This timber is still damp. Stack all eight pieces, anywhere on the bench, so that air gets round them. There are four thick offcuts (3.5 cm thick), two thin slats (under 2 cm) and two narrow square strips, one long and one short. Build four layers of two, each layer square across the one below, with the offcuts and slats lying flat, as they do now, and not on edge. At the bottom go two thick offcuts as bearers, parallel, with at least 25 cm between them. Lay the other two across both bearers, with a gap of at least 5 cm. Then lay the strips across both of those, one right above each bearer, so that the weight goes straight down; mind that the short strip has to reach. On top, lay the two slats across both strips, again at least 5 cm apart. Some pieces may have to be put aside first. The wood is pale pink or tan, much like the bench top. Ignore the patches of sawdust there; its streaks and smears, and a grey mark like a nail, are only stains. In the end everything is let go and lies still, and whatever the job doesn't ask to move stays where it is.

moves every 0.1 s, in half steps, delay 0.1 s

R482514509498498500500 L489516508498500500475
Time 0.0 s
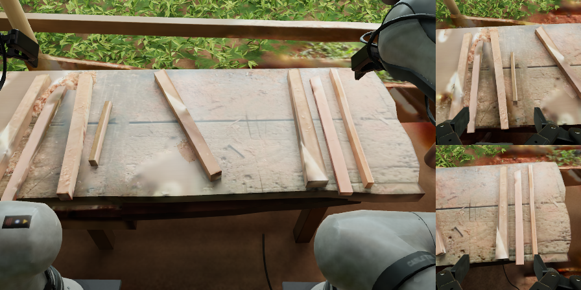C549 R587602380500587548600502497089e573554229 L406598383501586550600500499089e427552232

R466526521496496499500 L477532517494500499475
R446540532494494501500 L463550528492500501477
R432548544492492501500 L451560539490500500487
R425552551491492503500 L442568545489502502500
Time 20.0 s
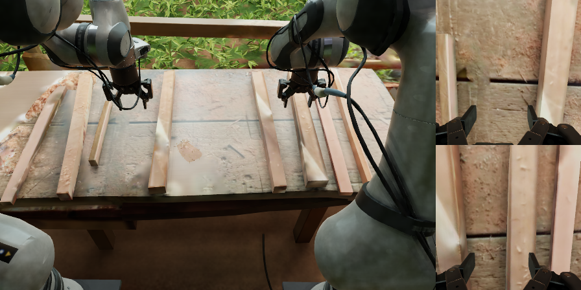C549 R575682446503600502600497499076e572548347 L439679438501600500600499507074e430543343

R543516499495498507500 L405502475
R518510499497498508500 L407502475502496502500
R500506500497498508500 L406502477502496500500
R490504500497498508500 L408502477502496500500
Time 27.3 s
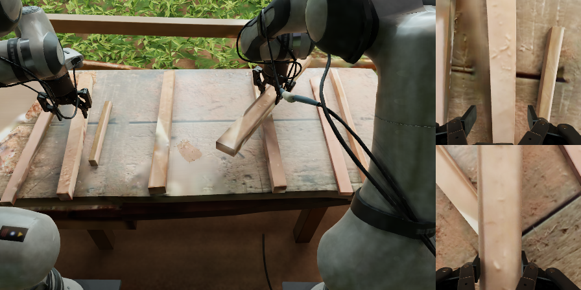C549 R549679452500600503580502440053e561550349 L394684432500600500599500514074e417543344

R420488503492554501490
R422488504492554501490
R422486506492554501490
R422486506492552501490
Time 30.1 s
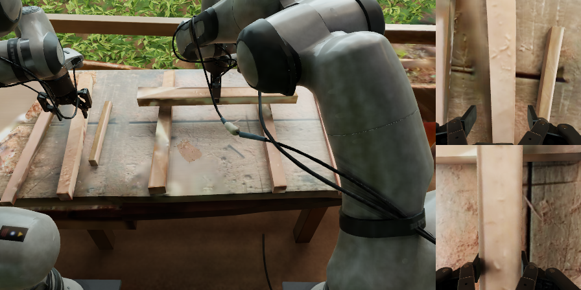C549 R506682458500600501502501400053e540565353 L394684432500600500599500514074e417543344

R504492490
R503496492
R505500495
R505502495
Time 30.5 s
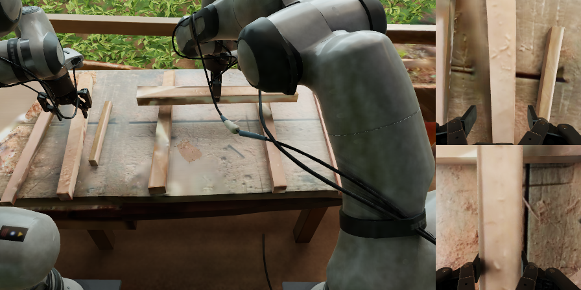C549 R507681458500600500503500400053e540565353 L394684432500600500599500514074e417543344

R503502494
R501502494
R499500496
R496500497
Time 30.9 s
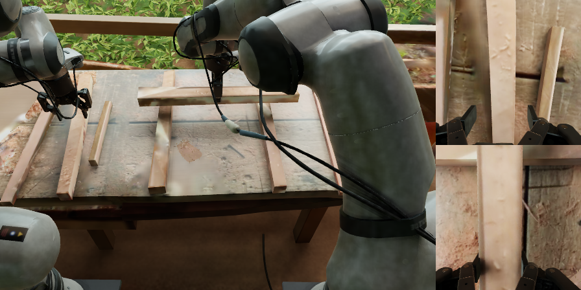C549 R507681457500600499504499400053e540564353 L394684432500600500599500514074e417543344

hold
hold
hold
R499500504
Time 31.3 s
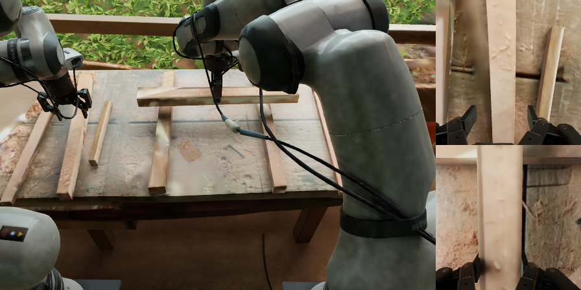C549 R507681457500600499504499400053e540564353 L394684432500600500599500514074e417543344

R499502504
R499510504 L498516502
R499520504 L497532506
R499530504 L497550508
R499538506 L494566511
R499538508 L494568515
R498538510 L495564521
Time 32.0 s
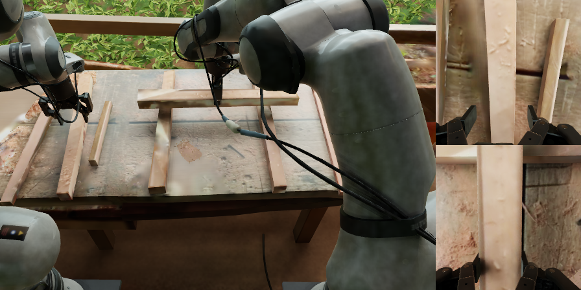C549 R507684456500600499504499400053e540564353 L394689430501600498599500514074e416545346

R498532512 L494552525
R496528512 L496542528
R496522514 L493532529
R496518514 L493526529
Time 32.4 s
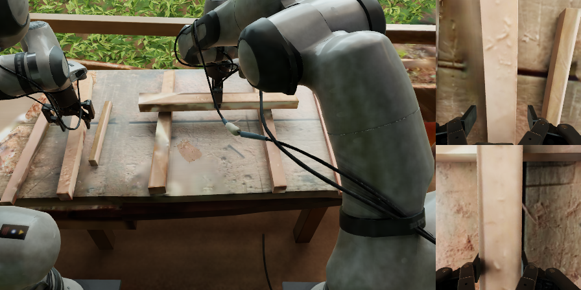C549 R507686456500600499503499400053e540565354 L394694430500600498599500514074e416547348

R496516514 L493522529
R496514514 L493522529
R496514514502500498535 L494520527506502501460
R496514512502500498535 L495520521504502501460
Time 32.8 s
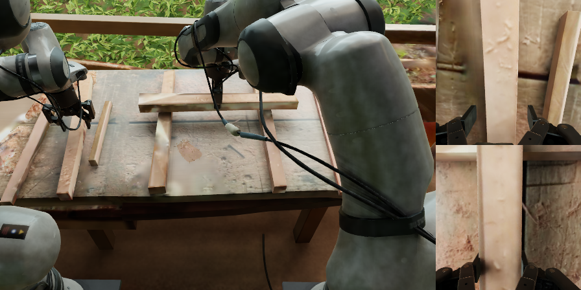C549 R507687456500600499503499400053e540566354 L394695431500600499599500515073e416548349

R496510512500500498535 L497516516502504500460
R497508508500500498528 L498508510500502500460
R500512502498500498519 L499500504500502500460
R502512498498500498510 L500496500500502500460
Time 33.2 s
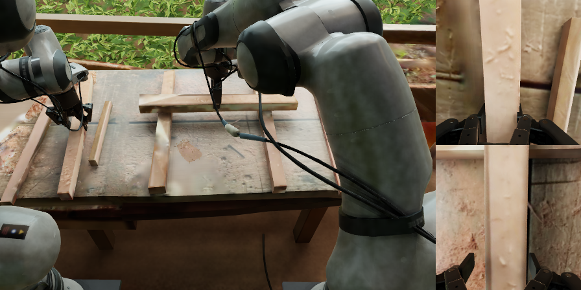C549 R506687458499600501504501400087e540567355 L393698433500600500599500514039e416550352

R505510497 L502496498500502500461
R503504496 L502496498500502500461
R503500496 L502496498500502500461
R503496496 L502496498
